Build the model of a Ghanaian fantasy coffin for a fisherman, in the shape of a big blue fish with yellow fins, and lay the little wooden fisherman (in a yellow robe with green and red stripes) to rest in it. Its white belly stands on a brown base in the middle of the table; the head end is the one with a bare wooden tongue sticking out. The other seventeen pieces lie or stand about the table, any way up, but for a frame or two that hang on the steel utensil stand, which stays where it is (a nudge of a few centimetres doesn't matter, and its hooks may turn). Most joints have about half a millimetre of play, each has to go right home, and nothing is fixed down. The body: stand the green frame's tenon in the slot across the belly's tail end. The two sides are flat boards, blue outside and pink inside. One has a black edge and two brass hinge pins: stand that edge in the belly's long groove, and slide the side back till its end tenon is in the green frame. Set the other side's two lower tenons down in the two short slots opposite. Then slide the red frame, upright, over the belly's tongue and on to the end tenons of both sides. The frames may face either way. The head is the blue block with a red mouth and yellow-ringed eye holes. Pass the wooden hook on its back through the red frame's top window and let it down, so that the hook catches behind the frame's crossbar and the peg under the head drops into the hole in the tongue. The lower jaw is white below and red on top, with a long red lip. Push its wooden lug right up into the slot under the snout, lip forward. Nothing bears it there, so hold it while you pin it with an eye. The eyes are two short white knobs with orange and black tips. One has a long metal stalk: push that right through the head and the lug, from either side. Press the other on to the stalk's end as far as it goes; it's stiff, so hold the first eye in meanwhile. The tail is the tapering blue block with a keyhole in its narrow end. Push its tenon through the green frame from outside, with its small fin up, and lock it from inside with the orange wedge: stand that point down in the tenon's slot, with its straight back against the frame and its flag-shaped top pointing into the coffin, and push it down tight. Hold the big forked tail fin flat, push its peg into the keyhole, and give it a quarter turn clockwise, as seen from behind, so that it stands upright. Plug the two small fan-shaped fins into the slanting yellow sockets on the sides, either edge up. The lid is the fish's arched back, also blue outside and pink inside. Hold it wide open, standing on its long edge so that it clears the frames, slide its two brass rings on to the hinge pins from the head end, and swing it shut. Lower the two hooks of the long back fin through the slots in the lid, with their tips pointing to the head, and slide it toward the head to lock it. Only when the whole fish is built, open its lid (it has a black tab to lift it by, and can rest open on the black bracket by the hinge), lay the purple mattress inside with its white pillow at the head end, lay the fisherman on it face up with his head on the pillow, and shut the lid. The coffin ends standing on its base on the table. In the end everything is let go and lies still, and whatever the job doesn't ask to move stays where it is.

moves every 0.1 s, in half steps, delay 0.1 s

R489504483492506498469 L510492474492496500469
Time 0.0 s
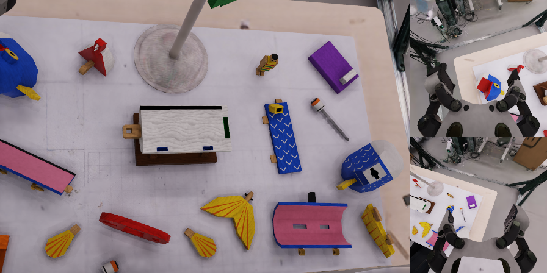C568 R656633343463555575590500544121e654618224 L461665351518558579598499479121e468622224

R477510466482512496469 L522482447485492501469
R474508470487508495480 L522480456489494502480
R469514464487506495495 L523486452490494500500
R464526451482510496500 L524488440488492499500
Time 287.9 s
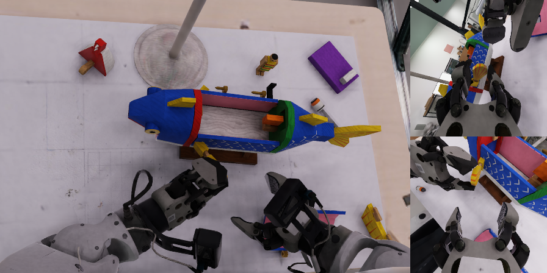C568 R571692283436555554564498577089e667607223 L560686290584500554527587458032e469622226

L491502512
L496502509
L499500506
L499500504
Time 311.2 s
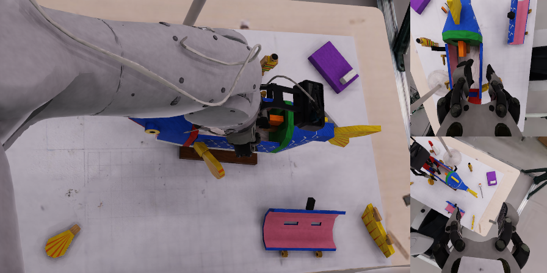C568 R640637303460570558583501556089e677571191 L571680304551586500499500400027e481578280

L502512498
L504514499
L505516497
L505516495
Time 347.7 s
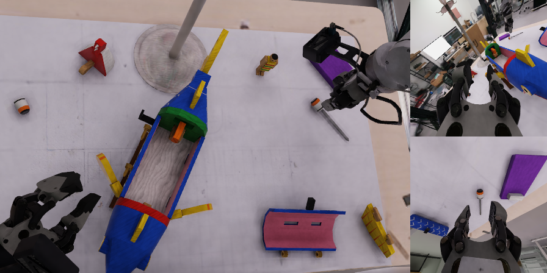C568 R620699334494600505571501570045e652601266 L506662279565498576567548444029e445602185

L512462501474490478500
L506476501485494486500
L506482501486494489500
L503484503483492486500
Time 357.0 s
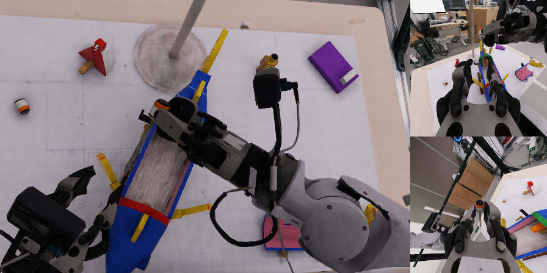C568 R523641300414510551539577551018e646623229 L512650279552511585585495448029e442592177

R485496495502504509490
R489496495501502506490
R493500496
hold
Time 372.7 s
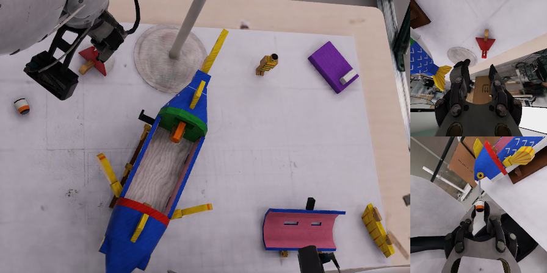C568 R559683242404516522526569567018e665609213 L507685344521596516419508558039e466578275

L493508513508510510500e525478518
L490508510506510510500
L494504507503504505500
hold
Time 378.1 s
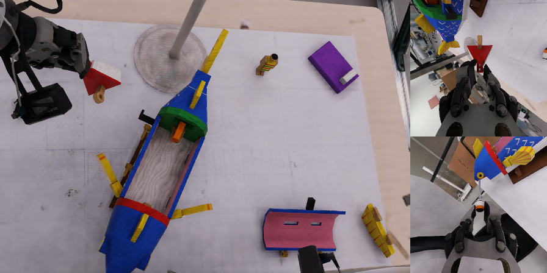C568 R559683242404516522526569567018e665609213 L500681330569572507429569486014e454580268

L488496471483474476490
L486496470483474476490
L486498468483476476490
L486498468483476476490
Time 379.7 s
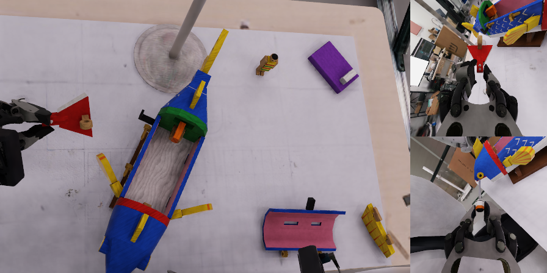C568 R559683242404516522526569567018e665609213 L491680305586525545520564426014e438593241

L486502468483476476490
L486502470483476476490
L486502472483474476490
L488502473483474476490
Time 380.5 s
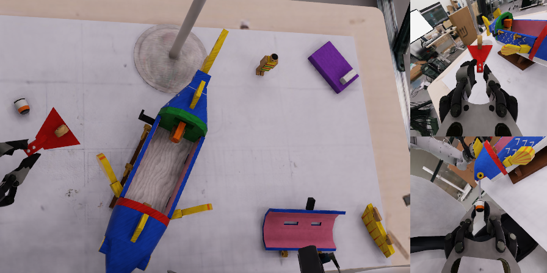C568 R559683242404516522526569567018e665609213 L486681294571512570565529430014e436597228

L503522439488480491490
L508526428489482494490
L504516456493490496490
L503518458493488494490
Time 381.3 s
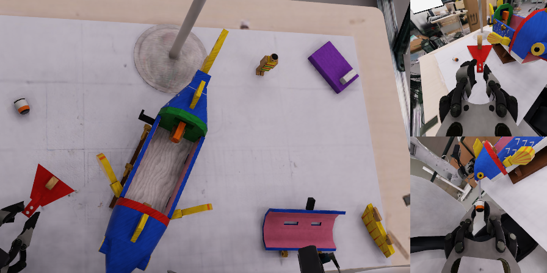C568 R559683242404516522526569567018e665609213 L488689273554516583582512444014e437601216

L511526451489478494490
L516532438487478493490
L527528444489480494490
L534528448491482494490
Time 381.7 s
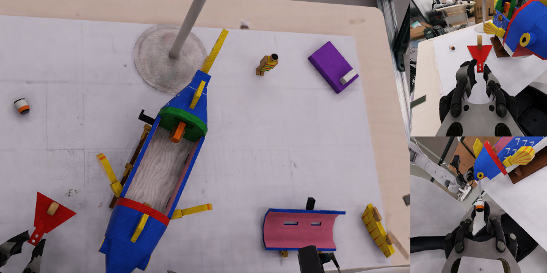C568 R559683242404516522526569567018e665609213 L490694263543520588590504456014e441605209

L535524454493486494490
L537520461497494497490
L542518466e531520470
L549514472e531520470
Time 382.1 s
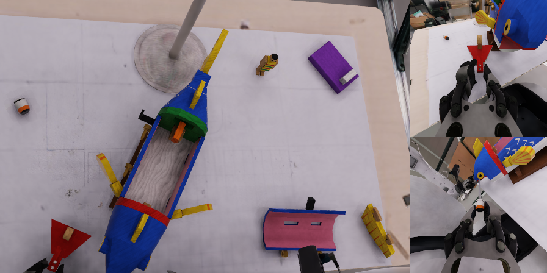C568 R559683242404516522526569567018e665609213 L498699254537523590592500462014e447610204

L547514473
L527508488
L524504491
L526504491
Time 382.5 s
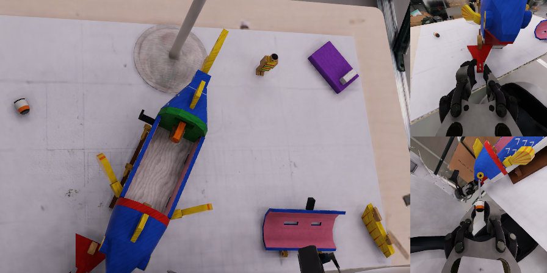C568 R559683242404516522526569567018e665609213 L506701250537523590593499462014e452614200

L524502491
L518502492
L518504492
L520502492e512504484
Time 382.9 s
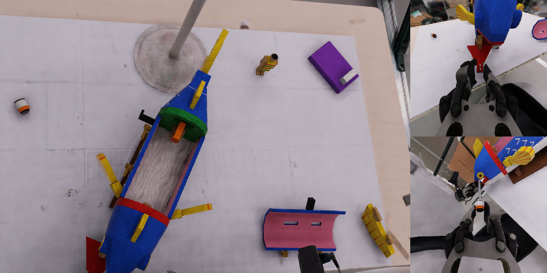C568 R559683242404516522526569567018e665609213 L511701249537522590593500463014e455615199

L511502494e506500483
L504502499
L510502500
L513502499
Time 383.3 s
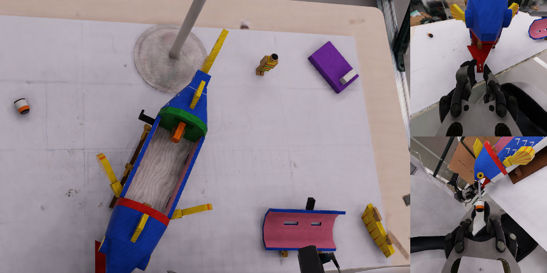C568 R559683242404516522526569567018e665609213 L514702247537523590593499462014e457616197

L513502497
L511502496
L505502497
hold
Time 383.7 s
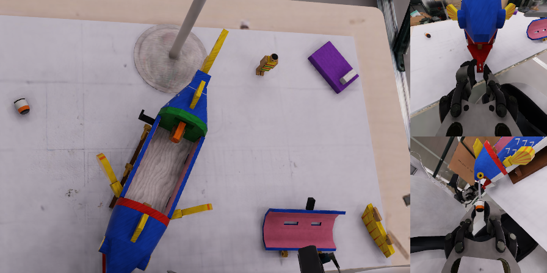C568 R559683242404516522526569567018e665609213 L517702247537522590593499462014e458616197

hold
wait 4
L502496502
L503494505502498502490
L503494505
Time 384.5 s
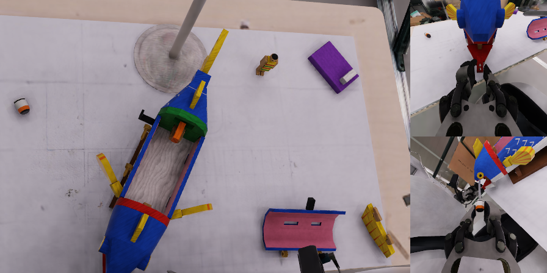C568 R559683242404516522526569567018e665609213 L517702247536522590593500463014e458616196

L503494505503498503490
L501496504
hold
L500492502
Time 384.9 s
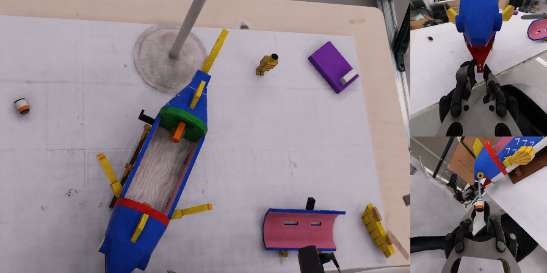C568 R559683242404516522526569567018e665609213 L517701248535522591593502463014e458616196

L500484502
L498482500
L498482498
L500482498
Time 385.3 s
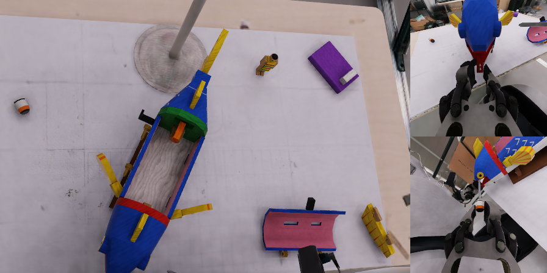C568 R559683242404516522526569567018e665609213 L517698248535521591593503464014e456615196

L500480498
L500480498
L500480498
L500488498e490490490
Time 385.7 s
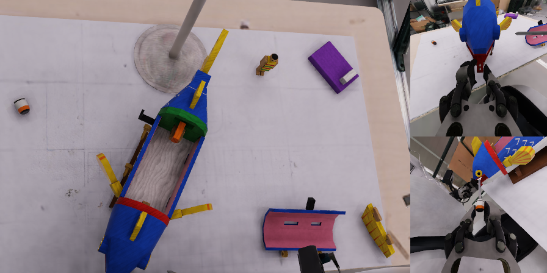C568 R559683242404516522526569567018e665609213 L517694248535521591593503464014e453613196

L500496498e496494489
hold
hold
hold
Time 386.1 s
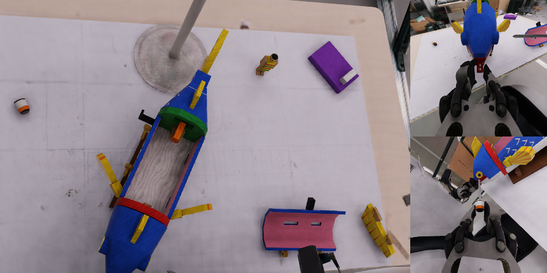C568 R559683242404516522526569567018e665609213 L517693248535521591593503464014e453612195

hold
L500500502
L501502504
L501504504
L499506504
L499506504
L498504502
L498502500
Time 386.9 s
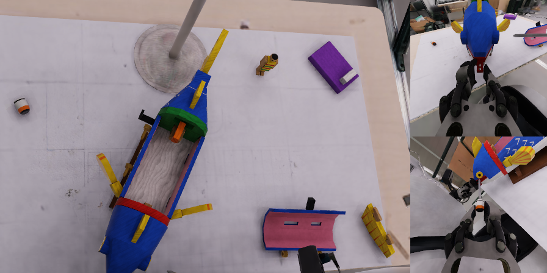C568 R559683242404516522526569567018e665609213 L517694248535521591593502463014e453613195

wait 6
L500502502
L499502504
L501502504
L501502506
L501502506
L503500507
L503500505
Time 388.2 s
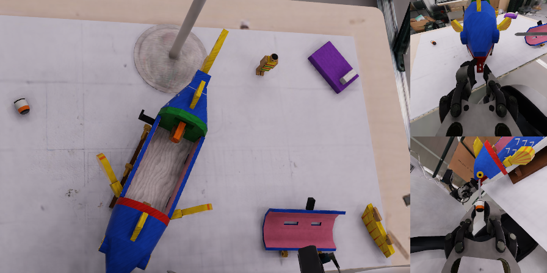C568 R559683242404516522526569567018e665609213 L517694248535522591593503464014e453613195

L503500505
L501502504
L501502504
L502502502
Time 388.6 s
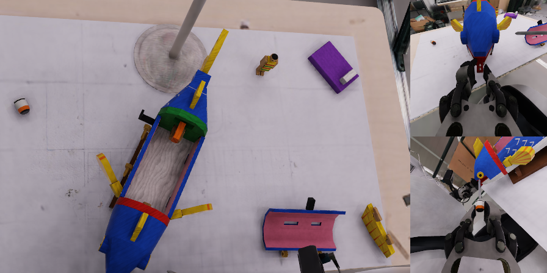C568 R559683242404516522526569567018e665609213 L517695248535522591593503463014e453613195

L500500500
L500500498
L498500498
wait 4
R493502503
R484504507502500498490
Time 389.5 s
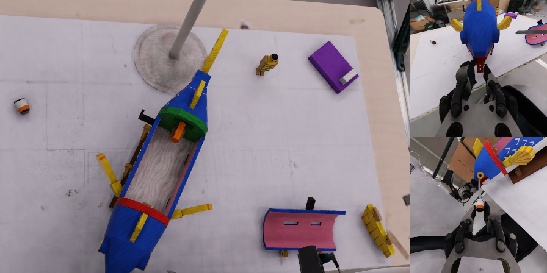C568 R558683242404516522526569567018e665609213 L517695248535521591593502464014e454613195

R487502505
R489500506
R489502506500502498490
R487502505
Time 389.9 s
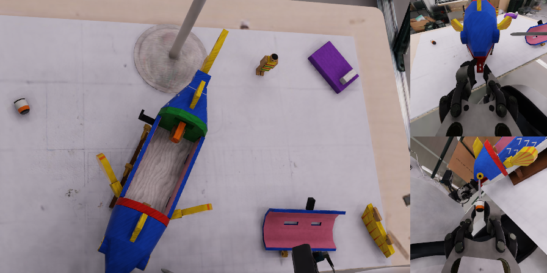C568 R556684243404517522527568568018e663610213 L517695248535521591593502464014e454613195

R485500503
R485500505
R486500507500500498490
R491500504
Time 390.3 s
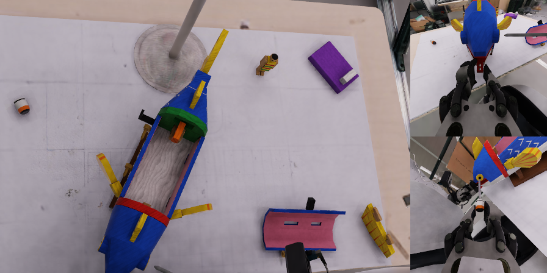C568 R554684244404517523528568568018e662611213 L517695248535521591593502464014e454613195

R495498503
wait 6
R498498500
R496498501498500500490
R496498501
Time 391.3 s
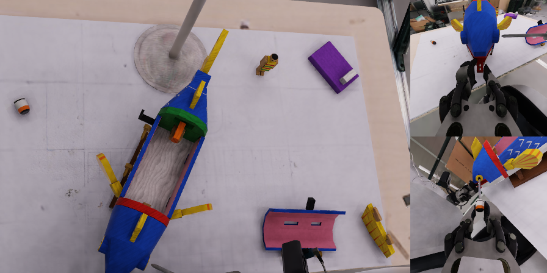C568 R553684244404518523529568567018e662612213 L517695248535521591593502464014e454613195

hold
R491498504
R484498507
R480498508
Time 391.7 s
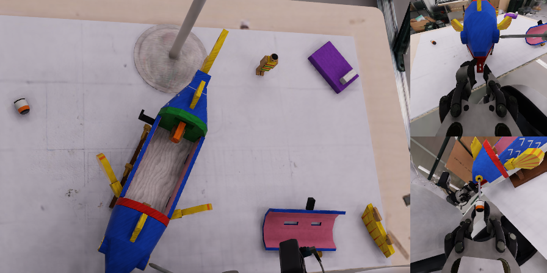C568 R551684245404518522529568567018e662612213 L517695248535521591593503464014e454613195

R480498508
R484500507
R489500506
R489500506
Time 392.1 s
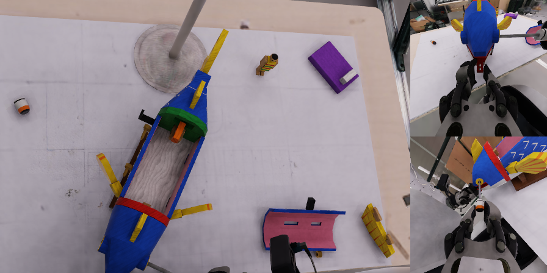C568 R548684246404518522529568567018e660614213 L517695248535521591593503464014e454613195

R486500507
R484500507
R491500504
hold
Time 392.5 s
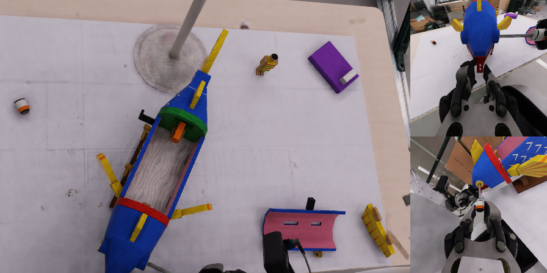C568 R545684247404518522529568567018e658615214 L517695248535521591593503464014e454613195

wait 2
L500500500
L498498500
L498496500
L498494500
L500494500
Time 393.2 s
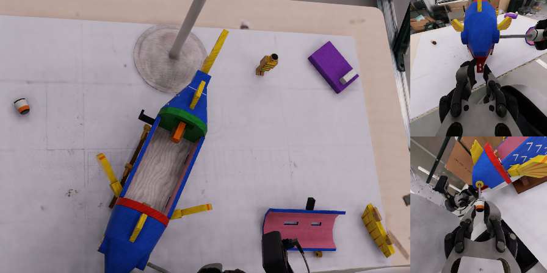C568 R545684247404518522529568567018e658615214 L517695248535522591593502464014e453613195

L500494500
L500494500
L500494500
L502496500
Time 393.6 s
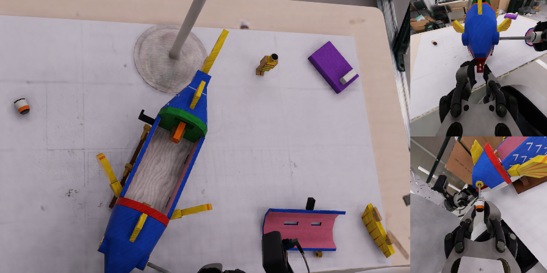C568 R545684247404518522529568567018e658615214 L517694248535522591593502464014e453612195

hold
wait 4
L502496500
L502494500
R496498501 L500496500
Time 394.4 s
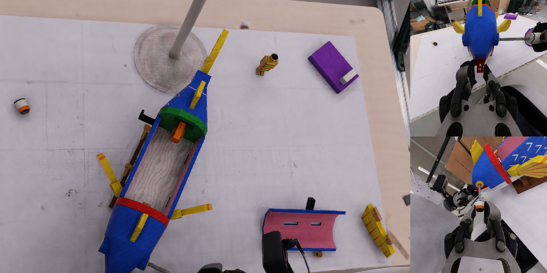C568 R545684247404518522529568567018e658615214 L517693248535521591593503464014e452612195

R491498504 L500496502
R493498503
R498498502
R493500503
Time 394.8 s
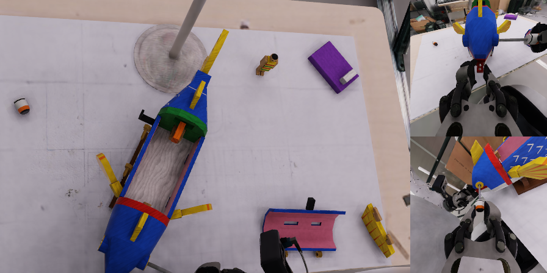C568 R544684248404518522528569567018e658616214 L517693248535522591593502464014e452612195

R487500505
R484500507
R484500507
R491500504
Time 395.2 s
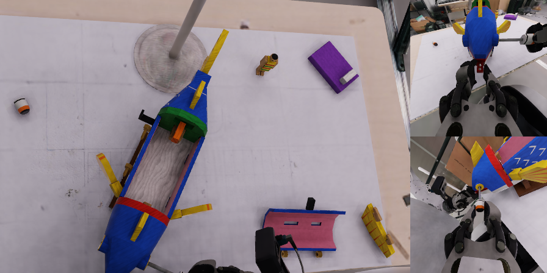C568 R542684249404518522528568567018e656616214 L517692248535522591593502464014e452612195

R491500504
R487502503
R489502504
R496500501
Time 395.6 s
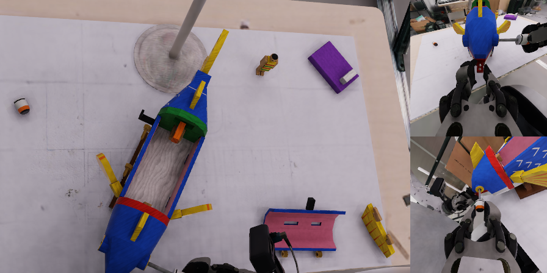C568 R540684249404518522528568567018e655617214 L517692248535522591593502464014e452612195

hold
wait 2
R487502505498500502490 L500502500
R473502510
R468500514
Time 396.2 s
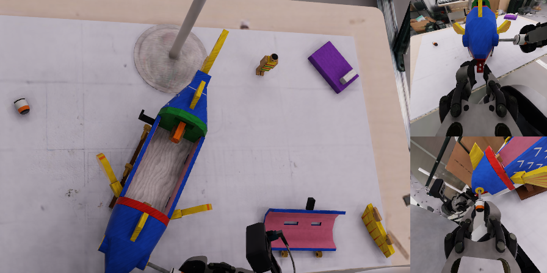C568 R538684250404517522528569566018e654618215 L517693248535522591593503464014e452612195

R473498512500502500490
R479498510
R489500506
R489500504
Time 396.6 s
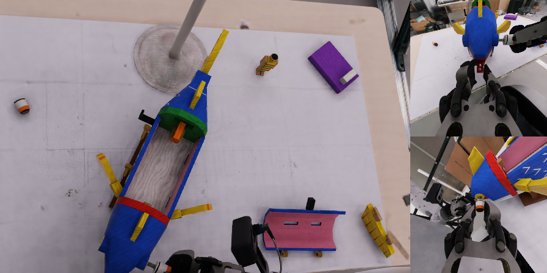C568 R534684252404518523529569566018e651621215 L517693248535521591593503464014e452612195

R487500505
R486500507498500502490
R486498507
R486500507
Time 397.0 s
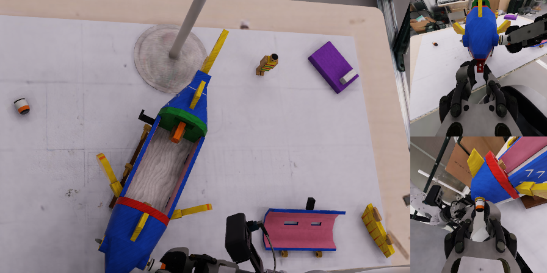C568 R531684253404517523528570565018e649622216 L517693248535521591593503464014e452612195

R491500504
R495498503
R495498503
R496498501
R498498502
R497498503
R497498503
R498498502
R498498502
R498498502
R498498502
R498498502
R498498502
R498498502
R498498502 L500500500500500500516
R498498502 L500500500500500500516
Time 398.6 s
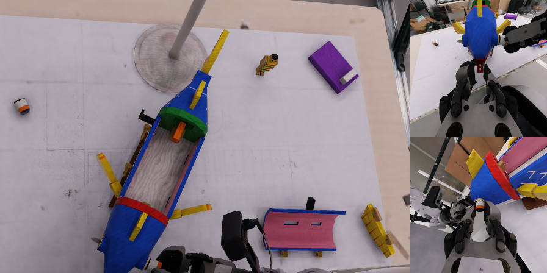C568 R530684253404517523528570565018e648622216 L517693248535522591593503464014e452612195

R498498502 L500502500498500500512
L496504499
L496502499
L496502501
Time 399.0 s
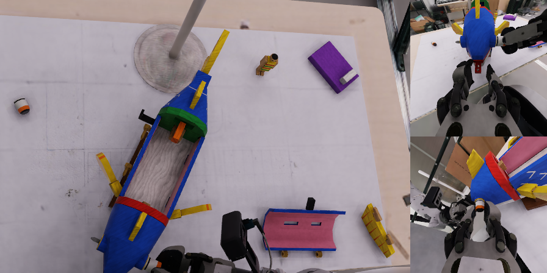C568 R530684254404517523528570565018e648622216 L517692248536521591593502463027e452612195

L496504499
L490500488
L485498474
L481496465
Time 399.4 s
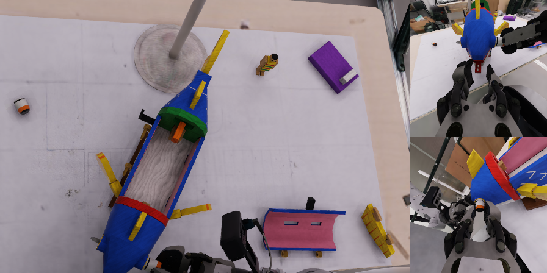C568 R530684254404517523528570565018e648622216 L517692247536521591593502463027e451611194

L481496465
L481496465
L483496466
L475492484496492501516
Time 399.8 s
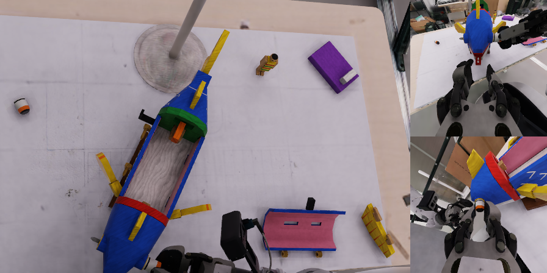C568 R530684254404517523528570565018e648622216 L514690240536521591593501463027e450609192

L467488503492486498516
L458484532486478497510e477472485
L452484549482474496500e472468488
L462484541489480495500
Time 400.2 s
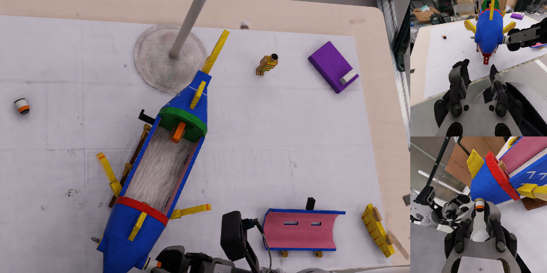C568 R530684254404517523528570565018e648622216 L509688241528527592596498471043e447606189

L468490544490482498500
L465496556486480497500
L464492570486478497500
L476494546494486499500
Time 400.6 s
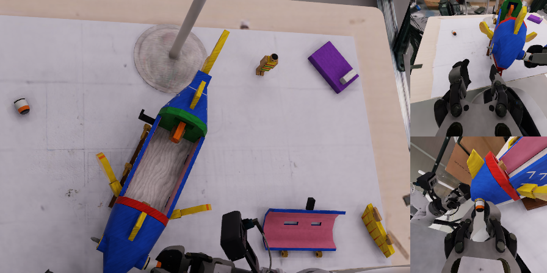C568 R530684254404517523528570565018e648622216 L502686252514536592599492488043e442602190

L478496546494488499500
L471504557488482499500
L467496575488480497500
L479496549492488498500
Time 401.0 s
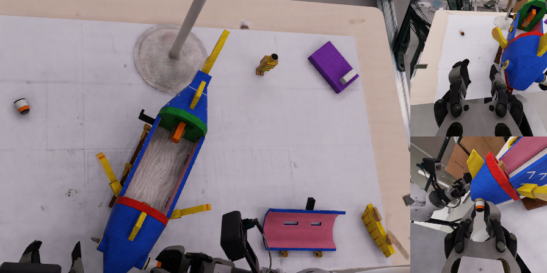C568 R530684254404517523528570565018e648622216 L497686263504543590599490500043e441601193

L479500549494488501500e502504502
L475508558488482499500e507510506
L472502572488480497500
L483500549492488498500
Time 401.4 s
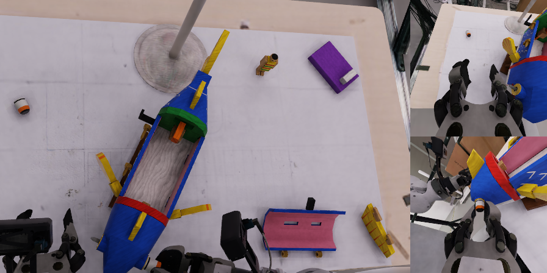C568 R530684254404517523528570565018e648622216 L493686274496550587599489511043e441602195

L483500549492486500500
L479510559486480499500
L477504577488478499500
L483502551492488500500
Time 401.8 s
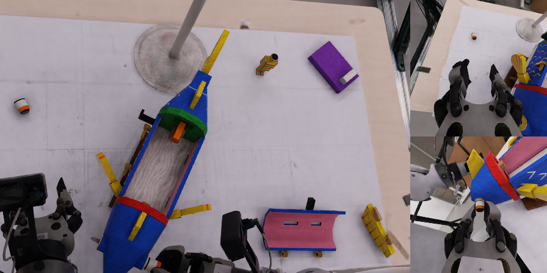C568 R530684254404517523528570565018e648622216 L490688285486557581597490524043e443605199

L483506549492486500500e519520515
L477516556484478500500e530530523
L477510567486478499500
L479510569490482500500
